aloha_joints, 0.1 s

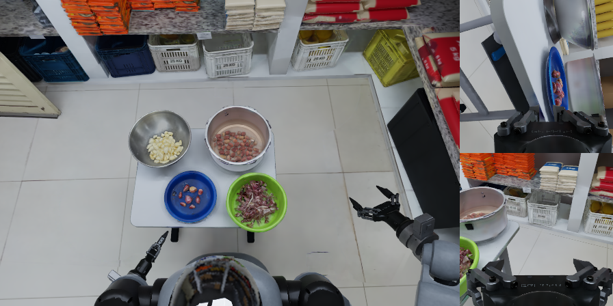R joints -142 48 112 121 55 -31 -49, 301 -471 410, 77 30 -57, 36 -93 0, 102. L joints 138 -62 -39 -110 -91 9 36, 210 224 148, 85 -46 -27, 16 -28 95, 21. Camera 57 -15 1344, 38 -2 -92, -2 -100 1
[2.403, -1.090, -0.673, -1.925, -1.581, 0.163, 0.626, 0.21, -2.480, 0.837, 1.950, 2.103, 0.958, -0.549, -0.860, 1.00]

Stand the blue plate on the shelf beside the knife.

[2.391, -1.085, -0.671, -1.938, -1.608, 0.186, 0.596, 0.19, -2.480, 0.837, 1.950, 2.103, 0.958, -0.549, -0.860, 1.00]
